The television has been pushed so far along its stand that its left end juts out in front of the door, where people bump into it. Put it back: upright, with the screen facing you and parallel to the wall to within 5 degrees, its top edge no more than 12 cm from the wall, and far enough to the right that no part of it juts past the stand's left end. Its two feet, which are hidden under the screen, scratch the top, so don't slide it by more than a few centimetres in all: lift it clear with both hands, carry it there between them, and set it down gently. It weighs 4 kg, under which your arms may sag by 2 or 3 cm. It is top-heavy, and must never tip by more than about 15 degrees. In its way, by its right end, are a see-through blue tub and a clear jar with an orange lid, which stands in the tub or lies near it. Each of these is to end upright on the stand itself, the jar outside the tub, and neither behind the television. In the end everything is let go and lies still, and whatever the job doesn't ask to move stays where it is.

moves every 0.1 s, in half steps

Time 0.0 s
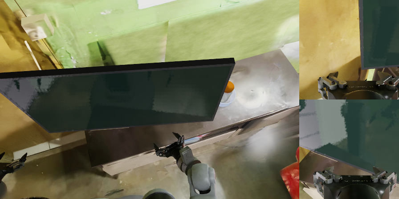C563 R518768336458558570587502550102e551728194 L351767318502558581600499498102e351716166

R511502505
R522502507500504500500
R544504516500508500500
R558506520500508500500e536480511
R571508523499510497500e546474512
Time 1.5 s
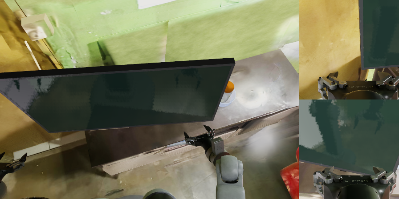C563 R557772350473558577595502532102e567723203 L351767318502558581600499498102e351716166

R553508514499506497500
R562508517498510499500
R577506524500512500500
R550504517500508500500e525480516
R550506517500506500500e530474516
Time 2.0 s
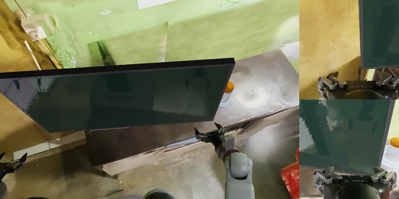C563 R571773354479558578597502525102e572720207 L351767318502558581600499498102e351716166

R560510516499508497500
R574512520498512499500
R549504516500508500500
R550504517500506500500e525482520
R560506521500508500500e529478525
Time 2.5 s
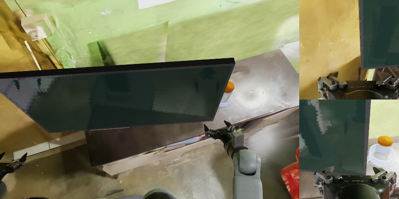C563 R584775359484559580598502519102e576718212 L351767318502558581600499498102e351716166

R576512521498510496500
R549508512498506499500
R549504516500508500500
R562504522500510500500
R574508525500510500500e524488534
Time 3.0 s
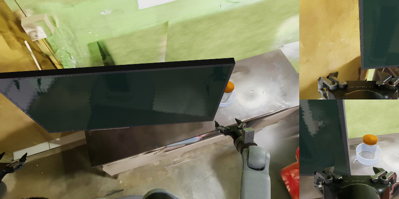C563 R599776363490559580599501511102e581717218 L351767318502558581600499498102e351716166

R549506516500506500500e520484524
R549510516498508499500
R556514523498510499500
R565512528498510499500
R558514539500510500500
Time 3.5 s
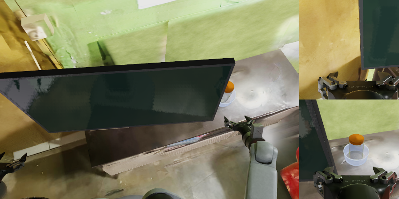C563 R613779369497560580600500504102e585716227 L351767318502558581600499498102e351716166

R554518550500510500500
R538514540500506500500e517494548
R525516546500506500500e516494550
R522528556498506499500
R512522552
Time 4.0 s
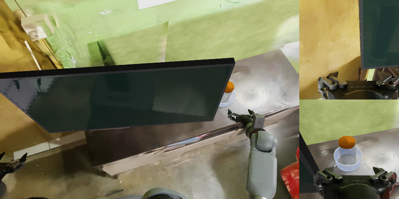C563 R620784382501560580600500499102e588716240 L351767318502558581600499498102e351716166

R508518552500504500500
R503522552500506500500
R497518550
R499512532
R500508526
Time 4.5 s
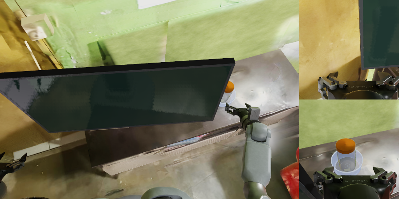C563 R620788392503560580600500496102e588718251 L351767318502558581600499498102e351716166

R501510524500502500500
R501508524
R502506520501502498500
R504504517
R500504512
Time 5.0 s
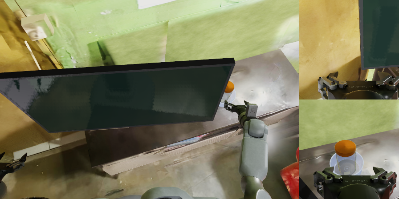C563 R620790397504560580600500495102e587720256 L351767318502558581600499498102e351716166

R501504510
R503504511
R502504513498502499500
R502504513
R500500507
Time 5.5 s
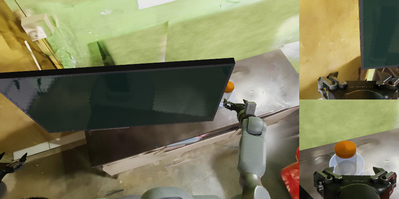C563 R620791399505560580600500494102e586721259 L351767318502558581600499498102e351716166

hold
hold
hold
R492508514
R482516529
R473526547
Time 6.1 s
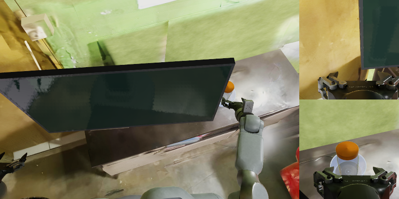C563 R618793403505560579600499494102e585722262 L351767318502558581600499498102e351716166

R472534556
R478528547
R489530548
R498538556
R500528538
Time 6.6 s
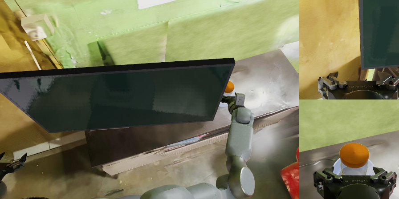C563 R614800415505560580600499495102e579727276 L351767318502558581600499498102e351716166

R502522527
R505524529
R498522529
R502516520
R504508509502502501460
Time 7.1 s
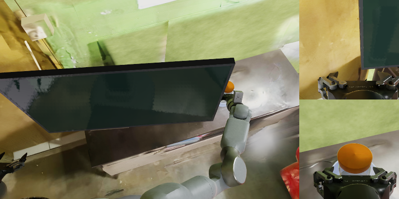C563 R615805422505560580600499494098e573728286 L351767318502558581600499498102e351716166

R500504504502500501460
R497502501500500500460
R499500502500500500460
R497500501500500500460
R499500502500500500460
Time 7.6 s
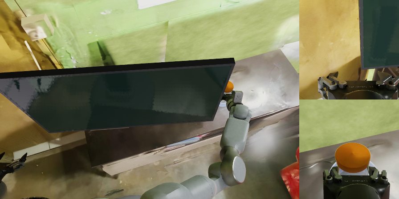C563 R615805422505560580600500494074e573728287 L351767318502558581600499498102e351716166

R497500501500500500460
R500486500
R500474500
R503446502
R501428503
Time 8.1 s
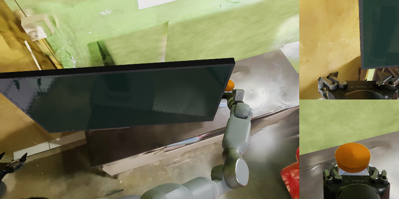C563 R615800421505561579600500493074e575727284 L351767318502558581600499498102e351716166

R501418503
R499418502
R499438502
R498454503
R499480502
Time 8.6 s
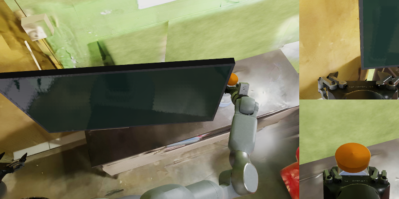C563 R614785422505560580600500494074e580723279 L351767318502558581600499498102e351716166

R502490501
R503496499
R502496501
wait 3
R513496494500506500490
R526496488500510500490
R547498477500516500490
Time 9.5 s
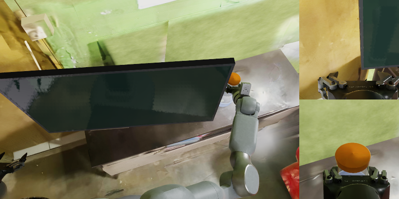C563 R619784420509560579599500489074e581723277 L351767318502558581600499498102e351716166

R563498471500522500490
R554498474500520500490
R551502475500518500490
R558502470500522500490e508494486
R568504467500524500490e508492486
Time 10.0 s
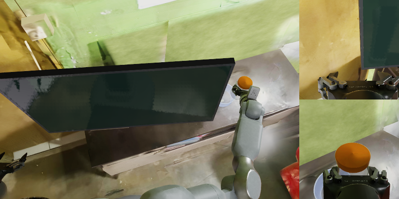C563 R632783414523560577596501471074e582723274 L351767318502558581600499498102e351716166

R567504468498522499490
R569504468500524500490
R568506467500524500490
R566514466500524500490
R567518468499526502490
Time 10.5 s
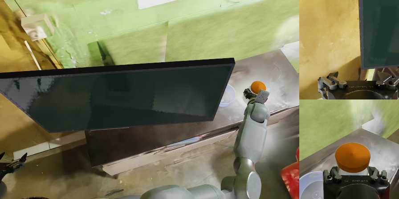C563 R651784406540560569587499450074e581724274 L351767318502558581600499498102e351716166

R555514476499522502490e500496512
R546528479502516501490e498496515
R547546477499516497490
R534566479497512501490
R519560488499508502490
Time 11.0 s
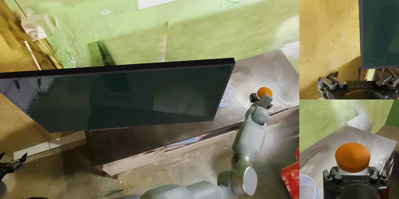C563 R661793401549560564579500439074e579725279 L351767318502558581600499498102e351716166

R515550491
R506532494
R506526494
R507524497498502499490
R503528495
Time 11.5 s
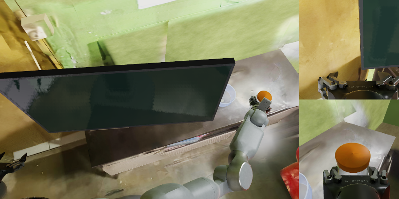C563 R664800400550560562578500437074e576726283 L351767318502558581600499498102e351716166

R501524498
R502516497
R502514497
R501514498500502500490
R498518499
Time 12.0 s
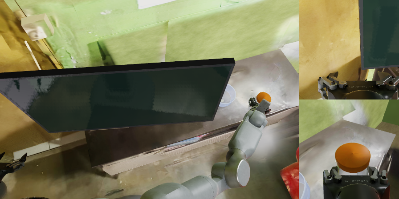C563 R664803400551560562577500437074e575726286 L351767318502558581600499498102e351716166

R498514499
R498510499
R500508500
R498508499500500500528
R498506499500500500528
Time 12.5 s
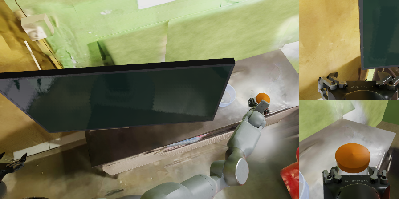C563 R664805400551560562577500436083e574727287 L351767318502558581600499498102e351716166

R498504499498500499526
R498504499498500499510
R498504499
R497504501
hold
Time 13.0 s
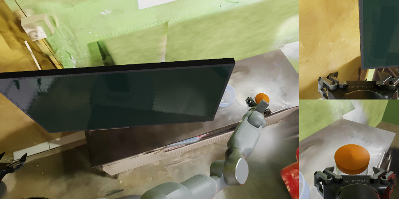C563 R664806400551560561577500436101e574727287 L351767318502558581600499498102e351716166

hold
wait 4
R494492491
R487484483
R473464467
R461448457
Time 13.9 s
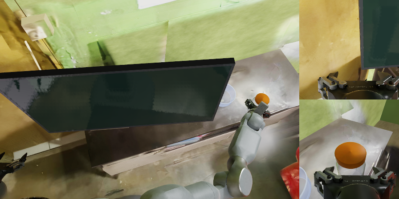C563 R661802394552561560576500435101e577729276 L351767318502558581600499498102e351716166

R448432458502494501500
R441424466501494506500
R438416483499494509500
R434414497500494512500
R436450516500494512487e521470485
